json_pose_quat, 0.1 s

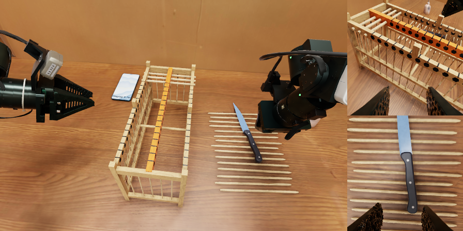R 351 -254 127, 36 4 -93, 8 -100 -2, 36. L 323 181 215, 37 -84 -40, -88 -45 14, 35. Camera 23 -31 523, 66 3 -75, 7 -100 2
{"right": {"position": [0.351, -0.254, 0.127], "rotation": [0.015, -0.982, -0.038, -0.184], "gripper": 0.036}, "left": {"position": [0.323, 0.181, 0.215], "rotation": [0.335, 0.731, -0.405, 0.436], "gripper": 0.035}}

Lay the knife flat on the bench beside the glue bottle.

{"right": {"position": [0.381, -0.250, 0.126], "rotation": [0.006, -0.992, -0.061, -0.114]}, "left": {"position": [0.344, 0.167, 0.238], "rotation": [0.351, 0.644, -0.519, 0.439], "gripper": 0.034}}
